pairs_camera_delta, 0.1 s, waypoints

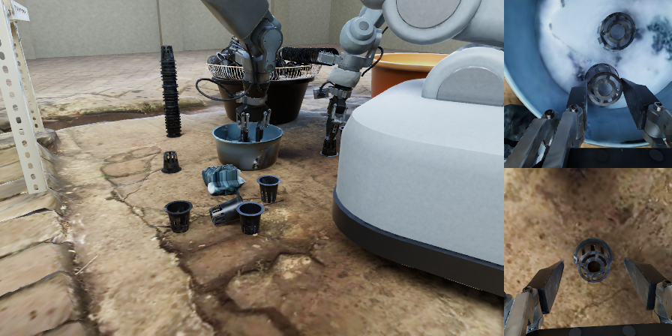R 236 -96 1124, -18 90 39, 5 -39 92, 65. L -3 -63 1020, -8 85 53, 89 -18 42, 35. Camera 402, 0 -92 -39

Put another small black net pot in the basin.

R: position x=+3 y=+9 z=+4 rotation rx=+0.0 ry=+0.0 rz=-0.1 grip=+1 | L: position x=+0 y=+12 z=+3 rotation rx=-0.4 ry=-0.4 rz=-0.2 grip=-11
